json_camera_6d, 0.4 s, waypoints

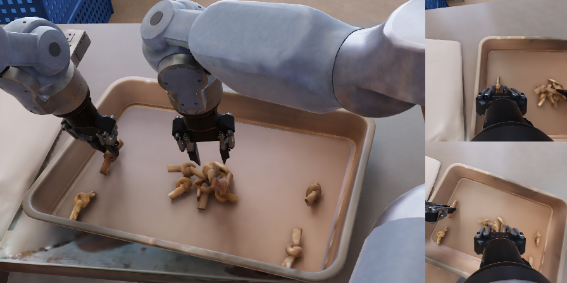R -2 31 907, 11 52 85, 99 -6 -9, 39. L -183 18 994, 20 47 86, 94 16 -31, 20. Camera 705, -11 -72 -69
{"right": {"position": [-0.002, 0.031, 0.907], "rotation": [-0.008, -0.855, 0.519, 0.994, -0.065, -0.092], "gripper": 0.039}, "left": {"position": [-0.183, 0.018, 0.994], "rotation": [0.282, -0.868, 0.408, 0.937, 0.159, -0.309], "gripper": 0.020}}

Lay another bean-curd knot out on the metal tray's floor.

{"right": {"position": [-0.001, 0.036, 0.913], "rotation": [-0.006, -0.855, 0.518, 0.994, -0.063, -0.092], "gripper": 0.040}, "left": {"position": [-0.182, 0.020, 0.994], "rotation": [0.284, -0.864, 0.415, 0.937, 0.159, -0.310], "gripper": 0.035}}
